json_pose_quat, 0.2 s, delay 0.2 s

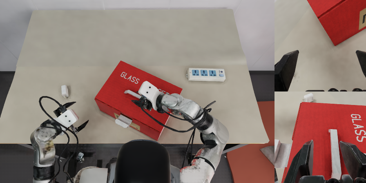R 300 34 187, 36 77 -52, 92 -38 7, 36. L 241 249 141, 71 -45 -54, -69 -61 -40, 82. Camera -6 5 876, 43 4 -90, 6 -100 -1
{"right": {"position": [0.300, 0.034, 0.187], "rotation": [0.247, -0.716, -0.499, -0.421], "gripper": 0.036}, "left": {"position": [0.241, 0.249, 0.141], "rotation": [0.018, 0.759, -0.441, 0.478], "gripper": 0.082}}

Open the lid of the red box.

{"right": {"position": [0.314, 0.026, 0.182], "rotation": [0.242, -0.717, -0.492, -0.430]}}
